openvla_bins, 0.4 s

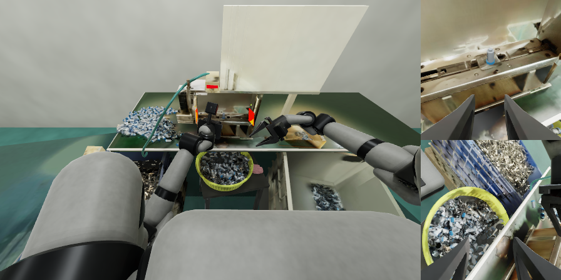R 181 -1 580, -79 53 30, -56 -83 -1, 45. L 27 -77 661, 36 -38 85, 92 28 -27, 30. Base. Camera 588, 0 -69 -72

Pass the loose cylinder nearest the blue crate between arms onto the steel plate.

done
